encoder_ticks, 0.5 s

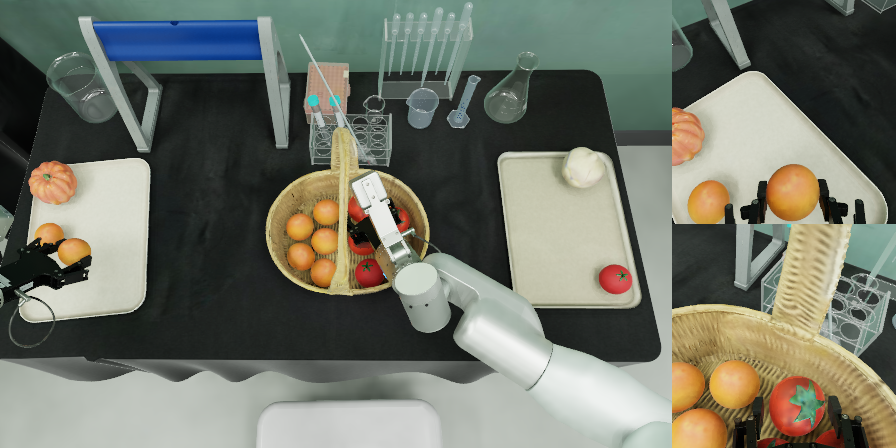R joints 31 33 -63 -103 58 33 -40, 485 -29 52, 75 30 -59, 45 -88 12, 61. L joints -6 99 46 -93 -72 -6 -26, 381 460 88, 62 -36 -70, -50 -87 0, 48. Camera 153 -1 857, 35 3 -93, 3 -100 -2
2396,2424,1330,872,2707,2421,1593,61,1983,3179,2576,991,1232,1985,1751,48

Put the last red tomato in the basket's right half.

2413,2779,1432,679,2787,2426,1901,61,1944,3188,2505,817,1264,2082,1792,6
